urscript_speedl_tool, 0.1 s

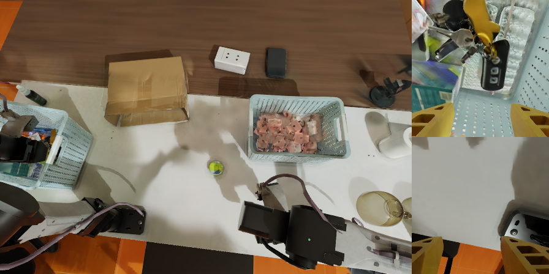R 146 620 -37, 1 100 -1, 98 -1 19, 49. L -518 595 149, -1 100 1, 100 1 -1, 46. Camera 719, -4 95 32, 100 4 0

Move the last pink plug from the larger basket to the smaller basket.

speedl(in_tool([0.000, 0.000, 0.000, 0.00, 0.00, 0.00]), a=5) # right
rq_move(120) # right
speedl(in_tool([0.018, -0.020, -0.034, -0.02, 0.14, -0.71]), a=5) # left
rq_move(127) # left
